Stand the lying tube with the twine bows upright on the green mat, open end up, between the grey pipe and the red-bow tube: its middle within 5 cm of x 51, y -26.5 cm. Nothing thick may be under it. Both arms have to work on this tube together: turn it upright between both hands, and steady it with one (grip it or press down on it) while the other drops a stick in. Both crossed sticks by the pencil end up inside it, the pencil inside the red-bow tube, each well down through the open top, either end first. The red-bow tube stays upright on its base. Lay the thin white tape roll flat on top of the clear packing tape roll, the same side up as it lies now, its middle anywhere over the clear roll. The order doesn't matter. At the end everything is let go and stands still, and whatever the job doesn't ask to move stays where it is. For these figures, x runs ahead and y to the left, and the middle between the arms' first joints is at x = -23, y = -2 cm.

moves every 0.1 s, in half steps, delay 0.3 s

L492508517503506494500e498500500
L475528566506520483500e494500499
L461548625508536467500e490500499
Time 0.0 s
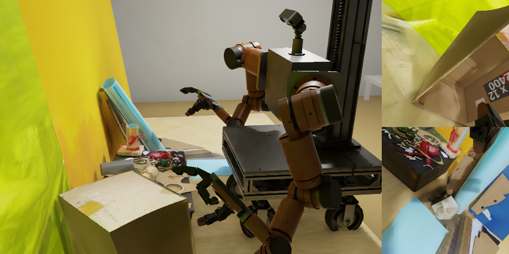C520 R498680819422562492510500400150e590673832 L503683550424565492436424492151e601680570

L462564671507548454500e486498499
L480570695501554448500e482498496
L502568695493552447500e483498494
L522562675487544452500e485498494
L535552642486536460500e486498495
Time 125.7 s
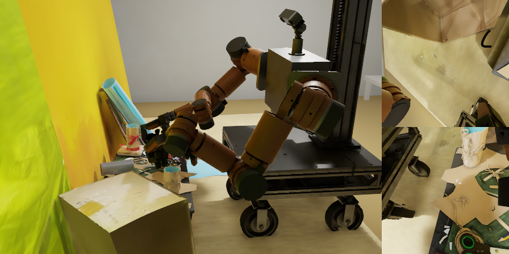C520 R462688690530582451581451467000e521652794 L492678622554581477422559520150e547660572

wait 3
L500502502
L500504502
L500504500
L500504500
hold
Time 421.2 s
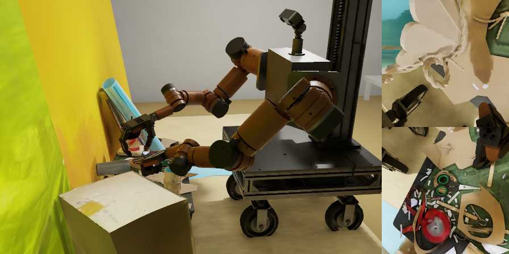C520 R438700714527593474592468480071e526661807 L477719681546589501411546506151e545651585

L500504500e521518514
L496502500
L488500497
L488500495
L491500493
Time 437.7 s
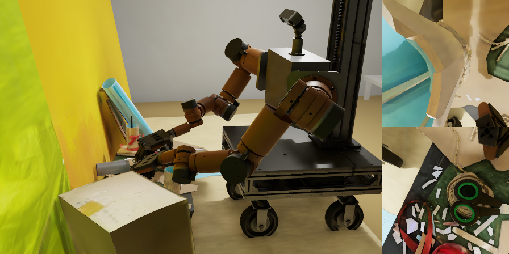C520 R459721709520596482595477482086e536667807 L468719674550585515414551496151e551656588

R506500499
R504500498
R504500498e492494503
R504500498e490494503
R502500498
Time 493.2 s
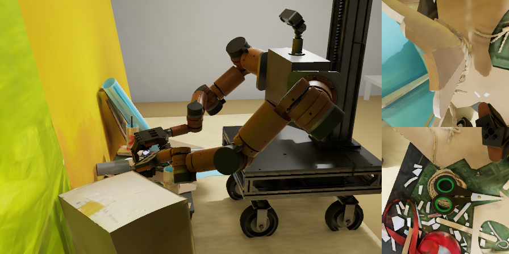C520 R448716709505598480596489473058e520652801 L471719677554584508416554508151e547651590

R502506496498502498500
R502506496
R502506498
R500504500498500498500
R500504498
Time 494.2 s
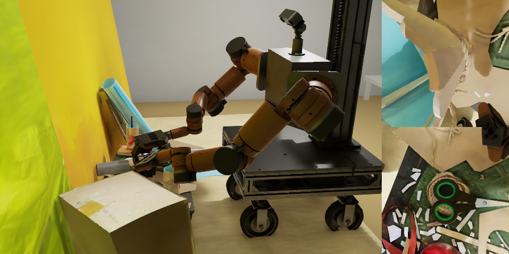C520 R449719707509597477595485471058e521653799 L471719677554584508416554508151e547651590

R500506500
R500506500
R500504498
R500504498
R500504498
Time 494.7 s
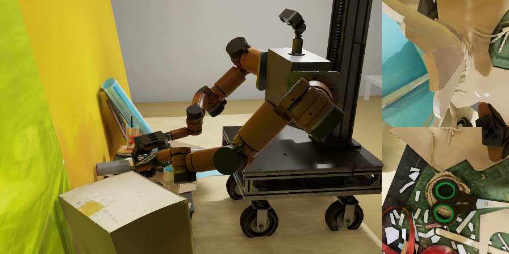C520 R449720707508597477595485471058e521653798 L471719677554584508416554508151e547651590

hold
hold
hold
hold
hold
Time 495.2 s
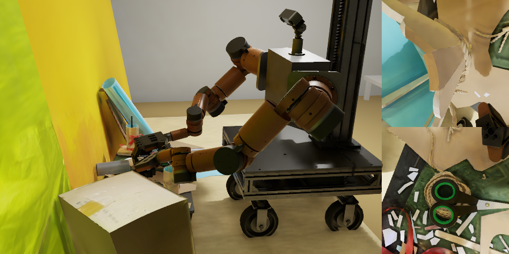C520 R449721707508597477595485471058e522654798 L471719677554584508416554508151e547651590

R500506500
R500510500
R500506500
R500504500
R500506500
R500506500
hold
R500504500
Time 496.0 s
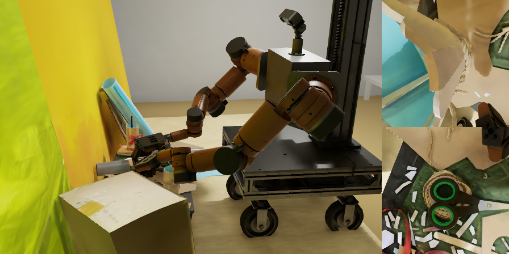C520 R449723707508597477595485471058e522654797 L471719677554584508416554508151e547651590

R502502500
R504500500
R504500498
R504500498
R506500499
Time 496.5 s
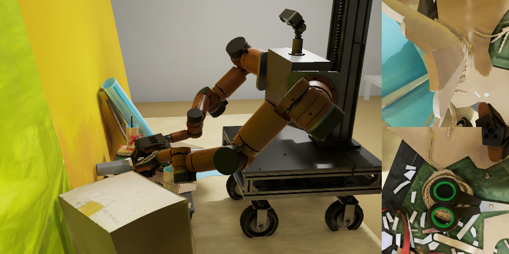C520 R449723707508597477595485472058e523654796 L471719677554584508416554508151e547651590

R506500499
hold
R502502500
R504500498
R504500498
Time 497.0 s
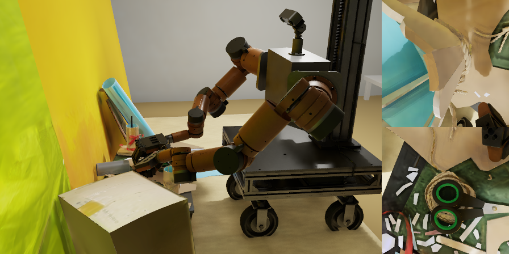C520 R451723706508597477595485472058e523654796 L471719677554584508416554508151e547651590

hold
R502500498
R504500498
R506500499
hold
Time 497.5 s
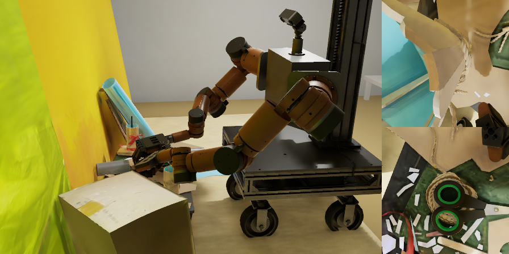C520 R451723706508597477595485471058e523655796 L471719677554584508416554508151e547651590

hold
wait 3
R498494502 L500498500502500500500
R498486502 L500494498
R490486503505500507488 L500492498
R483488506509500511488 L498490498
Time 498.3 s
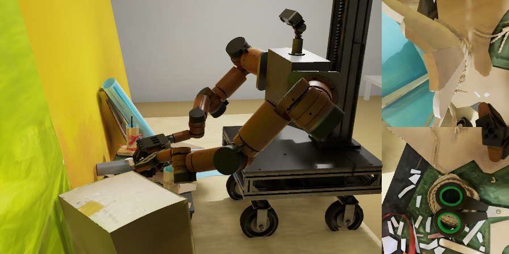C520 R452723706509597477595485472058e523655796 L471719677554584509416553508151e546651589

R481494506511498511487 L498490498
R479500506513498513487 L498492498
R484500502509498511500 L498494498
R488500503509498509500 L496496498500496502500
R485500505511498509500 L494498497498494504500
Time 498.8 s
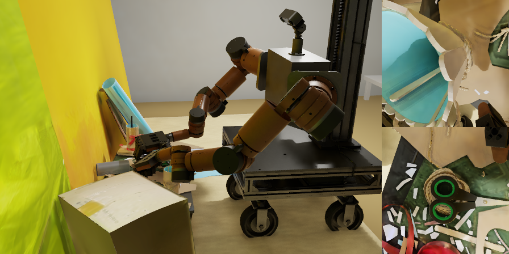C520 R448721707501599485596495471033e523654796 L471717676554584509416554508151e546652587

R486500503509498509500 L494500495496494504500
R490500501505500507500 L496498498
R492502501505500507500 L496500498496498504500
R490502503507498507500 L498502498
R490500503507498507500 L496502498498498502500
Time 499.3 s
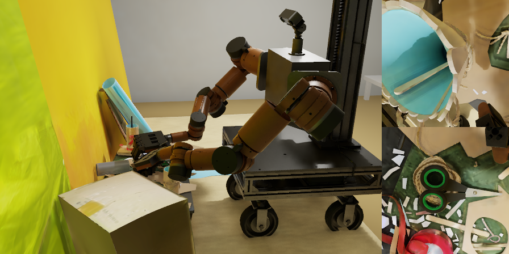C520 R444721708492599493596506473033e524653792 L470716676553584510415553503151e546652585

R490500503505500507500 L496502498498496502500
R492500501505500507500
R496500500 Le517512514
R496502500502498502500 L498500500500498500500e520514518
R494504501504498502500 L500502502
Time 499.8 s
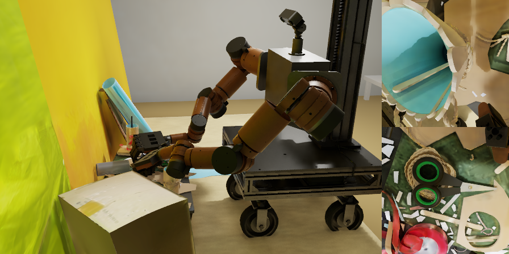C520 R442721709486599499596513474033e525653789 L470717675551586510414551500151e546652585

R494504501504500502500 L498502498498498502500
R496502500502500504500 L496502496
R496502500 L498504496
R496504502504500502500 L498504498498498502500e522512522
L496504498e523514527
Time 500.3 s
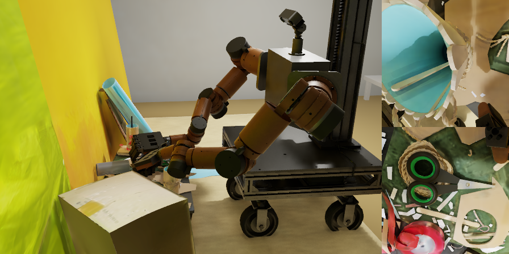C520 R440722709484599502596516475033e526653787 L469717675550586510414551499150e547654586

R500502500 L498504498
R498504500 L498504496498496500500
R498504500 L498504496
R500504498 L497504494
R500504498 L497506494
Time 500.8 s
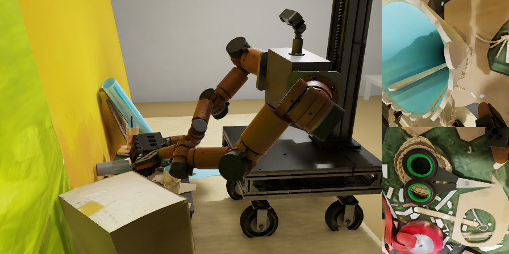C520 R440723710482598503595518476033e528654784 L469717675549587509413550497150e550655589

R500504500 L498504496498496500500
R500504500 L498502498e514506516
R500504500 L498504498
hold
L498502496
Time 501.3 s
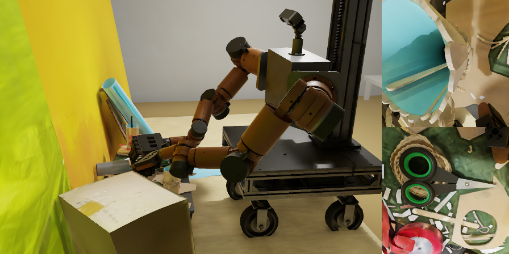C520 R439724709482598503595519476033e529654783 L469718675549587509413549495150e551655590

hold
hold
hold
hold
hold
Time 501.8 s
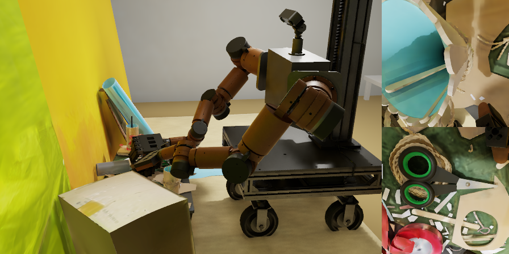C520 R439724710482598503595519476033e530654782 L469718675549587509413550495150e552656592

R500502500 L498502500498500502500
R500502498500502500500 L498504500
R500502498500504500500 L500506500
L500506500
hold
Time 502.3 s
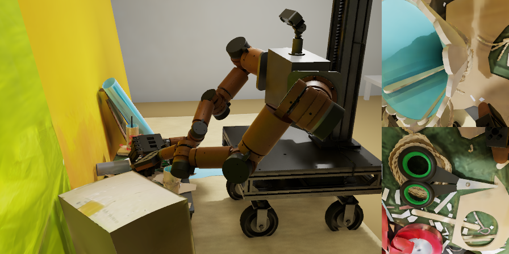C520 R439724709482598503595519475033e530654782 L468718674548587509413549494150e552656592

R500502500500504500500 L500504500
R500504500e519494470 L500506498
L500506498
L498504500
L498500498502500500500
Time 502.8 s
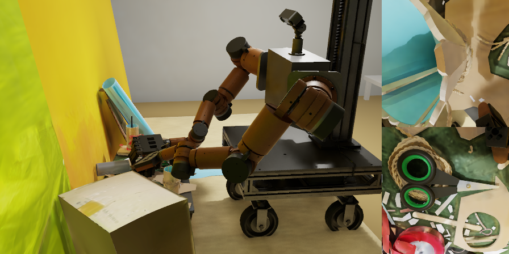C520 R440725709482598504595518473033e532654778 L468719675548587509413549494151e552656592

L498498496504500496500
L498500496
L496500498504500498500
L498500496506500497500
L498500496
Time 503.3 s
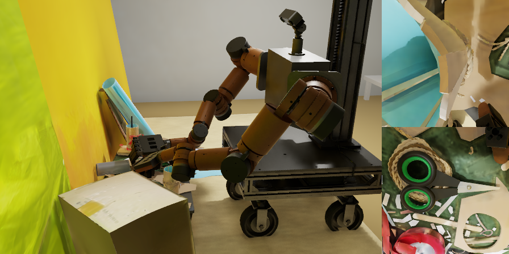C520 R440725709482598504594519473033e533653777 L468719674550586511414550495151e551655591

L498500496502500498500
L498498496504500496500
hold
hold
Le493496491
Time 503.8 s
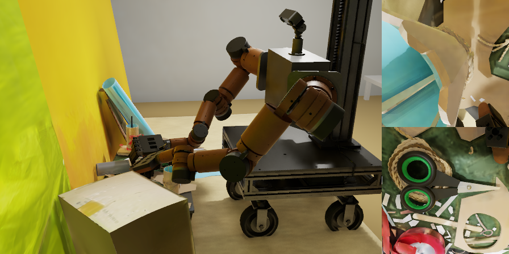C520 R440725709482598504594519473033e533653777 L468719673552584514415553498151e550655589

Le493496491
hold
hold
hold
hold
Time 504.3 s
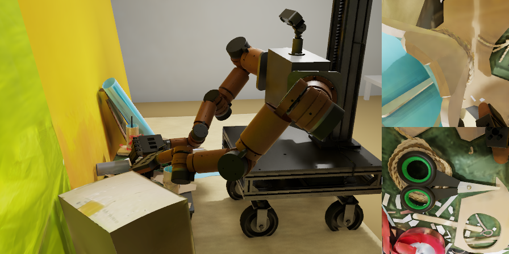C520 R440725709482598504594519473033e533653777 L468719673553584515415553498151e549654588

hold
hold
hold
hold
R498500500500502500486
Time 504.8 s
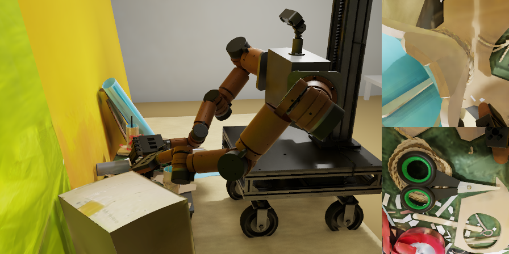C520 R440725709482598504594519473033e533653776 L468719673553584515415553498151e549654588

R498500500500502500486
R500502498500500500491
R500504500500500500491
R500504500500500500492e511498487
R500504502500500500492
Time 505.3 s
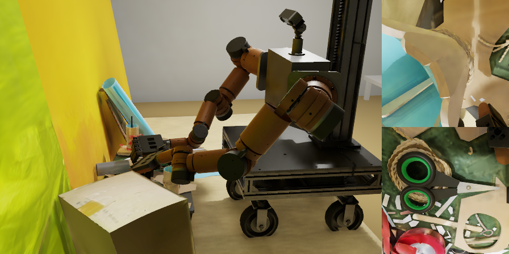C520 R439725709482598504594518472014e534653775 L468719673553584515415553498151e549654588

R498500502
hold
hold
hold
hold
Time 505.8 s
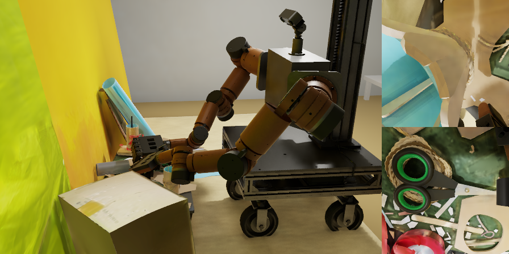C520 R439726709482598504594518473000e537653773 L468719673553584515415553498151e549654588

hold
hold
hold
hold
R500500500500500500514
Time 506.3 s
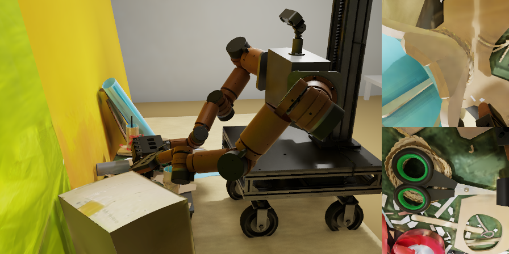C520 R439726709482598504594518472000e537653772 L468719673553584515415553498151e549654588

R500500500500500500509
hold
hold
hold
hold
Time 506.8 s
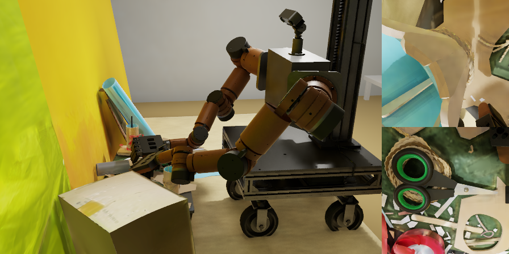C520 R439726709482598504594518472010e537653772 L468719673553584515415553498151e549654588

hold
R500500500500500498508
R502498498498500498508
R500494500496500496510
R500494500499500494507
R500494500498500496510
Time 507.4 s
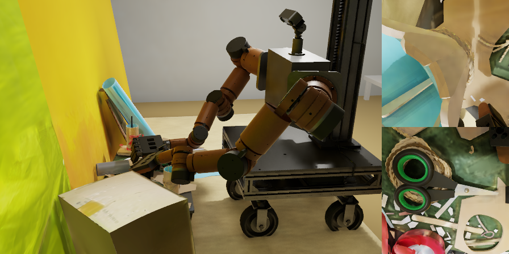C520 R439726709482598504594518472016e536653773 L468719673553584515415553498151e549654588

R500494500496500496507
hold
hold
hold
hold
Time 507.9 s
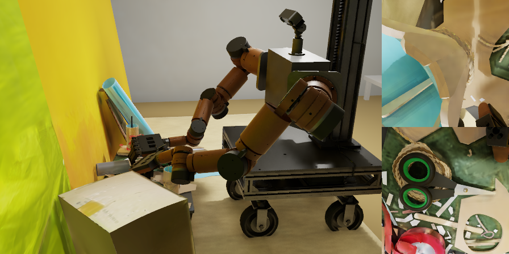C520 R440725709486599501595513472033e529652780 L468719673553584515415553498151e549654588

hold
hold
hold
R500496500
R500494500500500498500
R500494498
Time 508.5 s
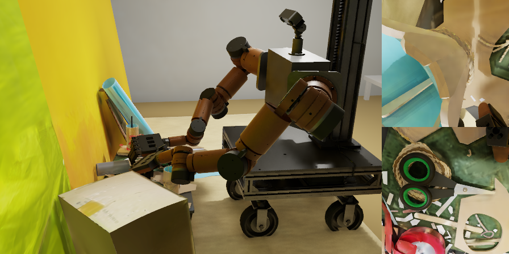C520 R440724709487599501595513472033e528652781 L468719673553584515415553498151e549654588

R500494498498500498500
hold
hold
hold
hold
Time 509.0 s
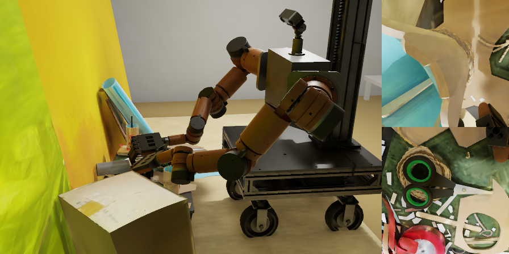C520 R440723709488599501595512472033e526651783 L468719673553584515415553498151e549654588

R500500500500500500486
R500500500500500500486
hold
hold
hold
R500500500500500500492
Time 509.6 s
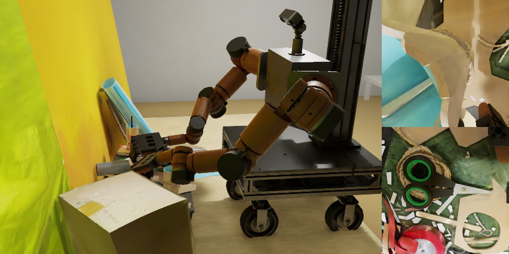C520 R440723709488599501595512472019e526651783 L468719673553584515415553498151e549654588

R500500500500500500492
hold
hold
hold
hold
R500502500500500500490
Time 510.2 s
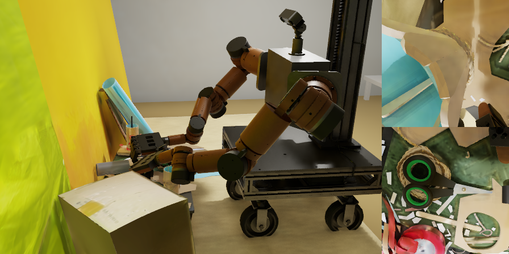C520 R440723709488599501595512472011e526651783 L468719673553584515415553498151e549654588

R500504500500500500490
R500504500
hold
hold
hold
hold
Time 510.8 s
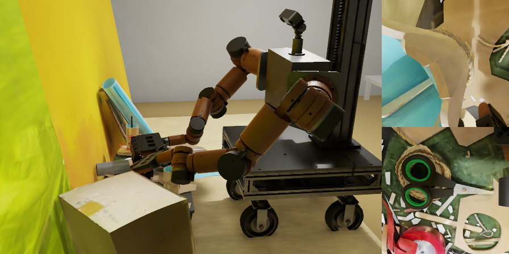C520 R440724709488599501595512472000e527651782 L468719673553584515415553498151e549654588

hold
L498492500
L498484500
L498476496
L501474494
L499474494498502500500
L499474494
L499472494500502502500e509506511
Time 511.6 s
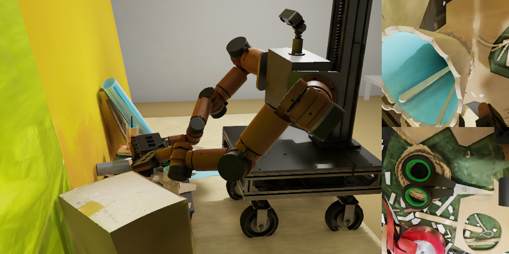C520 R440724709488599501595512472000e527651782 L468715673553583515416554498151e549655587

L499474494498504502500e512508515
L500478498
R500498500 L500476496
R500496500 L501474494500502500500
R500494500 L499472494e502498516
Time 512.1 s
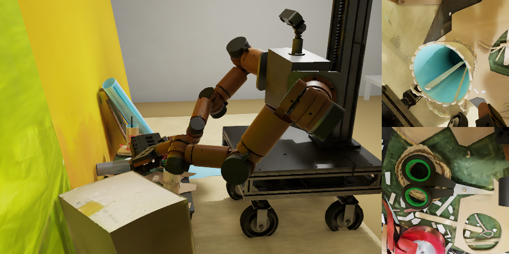C520 R440724709488599501595512472000e527651782 L468708671553584512416554499150e550656588

R500492500 L498472496498502500500e506498523
R500492500 L500472498
R500494500 L498470496500502500500
R500494502 L499472494498504500500
R500496502 L498482496e503496514
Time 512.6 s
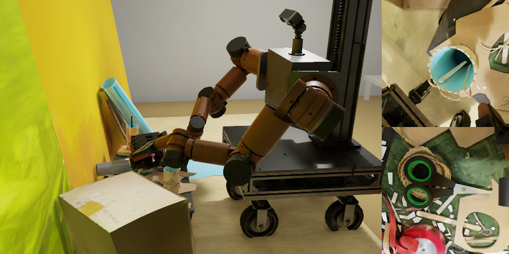C520 R440723709488599501595512472000e525651783 L468701670554584511416554500150e550655590

R500492500 L500482496e506500517
R502488500 L505476494500502500500
R502488502 L501474492
R500488502 L501474492498504500500
R500488500 L501474490
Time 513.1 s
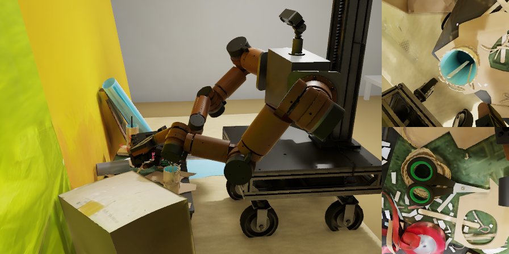C520 R440721709488599501595512472000e524650785 L468695669554584509416554502150e549654591

R500488500 L499472490498502500500e499494512
R502488502 L501472492498504500500e498492516
R500492502 L500482498
R509468507 L515468469496508500500
R523442514 L532448441492516499500
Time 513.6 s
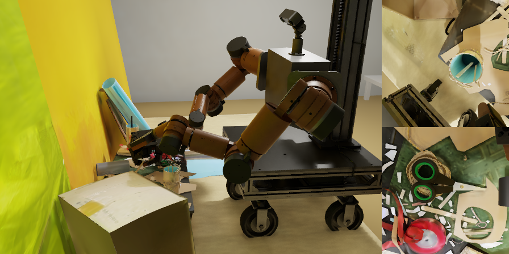C520 R440718709488599501595512472000e521649789 L469688666555584505416555503150e547653591

R517454512 L521462452492512501500
R509474507e497506528 L511482471496506500500e498498500
R507480507e502510522 L510488477498506500500e502500504
R509482507 L512488481498506500500
R508480505 L512488479496504500500
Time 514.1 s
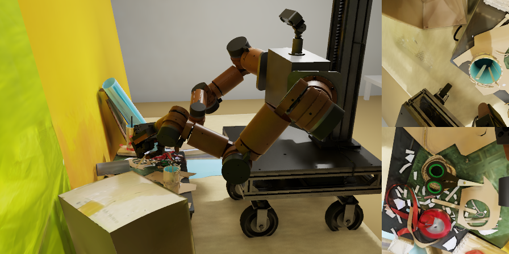C520 R443709712488599501595512472000e517648796 L474680657555583496417555508151e545652588

R508480505 L510488477496504500500
R508480505 L510490477498506500500
R506486505 L507494487
R506486505e507510513 L507494487498502500500e501500506
R508482505e507512515 L510490481496504500500e500498504
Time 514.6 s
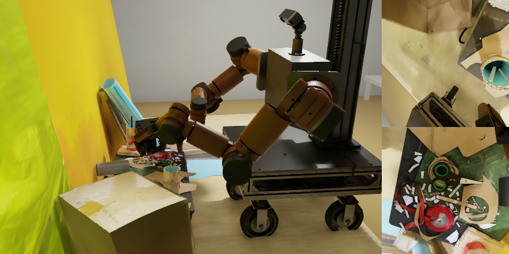C520 R446704713488599501595512472000e516648801 L477677651556583491418556511150e544652586

R510482505 L512488479496506500500
R508482505 L510488477498506500500
R508480505 L510488477498506500500
R508480505 L510490477496506500500
R507480507 L510490479496504500500
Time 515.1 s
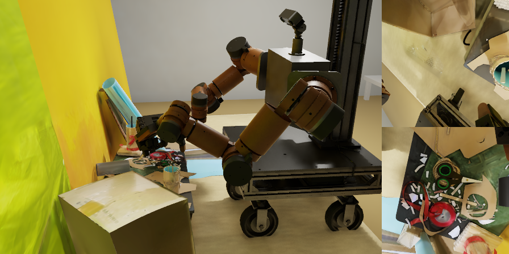C520 R448699714488599501595512472000e516649804 L480674646555582486419557513150e543652585

R506486505e507510511 L507492487
R506486505e507510509 L508494485498504500500
R510482505 L510496479498506500500e500502498
R508478505 L510494477498504500500e500502496
R508478505 L512494477498504500500
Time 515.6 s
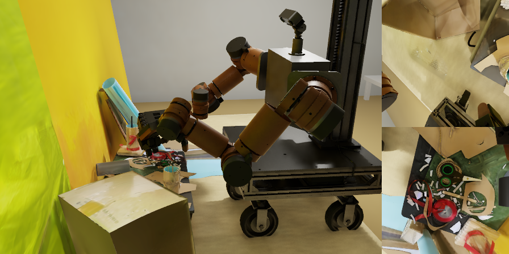C520 R449695716488599501595512472000e516650806 L483672641555581482420558515150e542651582

R509478507 L513494475498506500500
R509478507 L512494477498504500500
R508482505e507510509 L508496483498502500500
R502492502e510512505 L506506483
L508514481498502500500
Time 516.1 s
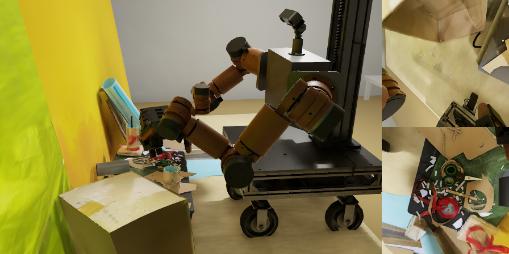C520 R452689717488599501595512472000e516649809 L487670635554581477421558518150e541652580

L508516479
L506514481
L508512483
L506510485
L503512486
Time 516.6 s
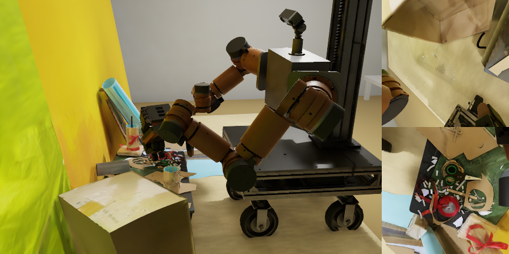C520 R452688718488599501595512472000e517650809 L489673630554580475421559519150e542654576

L505512490
Re508510501 L505510490
Re510510501 L503510490
L501510492
L503508494
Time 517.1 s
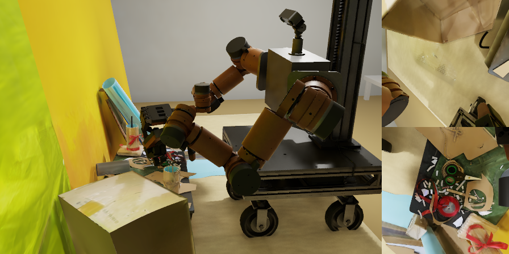C520 R452688718488599501595512472000e517651810 L490676626554580475421559519150e544656574

L503508494
L501506494
L501506494e502502484
L502504496e500502484
L502506496
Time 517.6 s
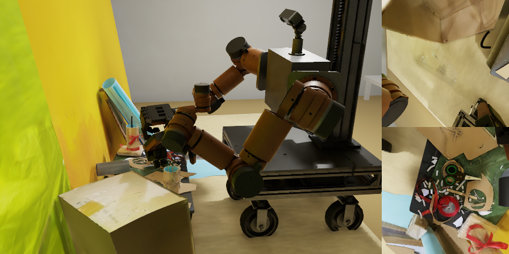C520 R452688718488599501595512472000e518652810 L491678624554580475421559519150e546658572

L500506498
L500504498
L500504498
L500504498
L500504498
